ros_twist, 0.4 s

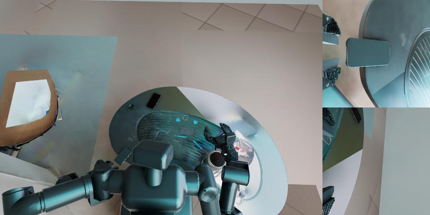R 370 -337 212, 93 25 -28, 25 -97 -1, 82. L 142 283 10, 54 -39 -74, -58 -81 0, 25. Camera -109 -35 1261, 49 1 -87, 3 -100 0

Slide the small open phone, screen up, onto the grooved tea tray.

right_twist: {linear: {x: 0.000, y: 0.000, z: 0.000}, angular: {x: 0.00, y: 0.00, z: 0.00}}
right_gripper: {position: 0.082}
left_twist: {linear: {x: 0.016, y: -0.014, z: 0.001}, angular: {x: 0.00, y: 0.00, z: -0.04}}
left_gripper: {position: 0.026}
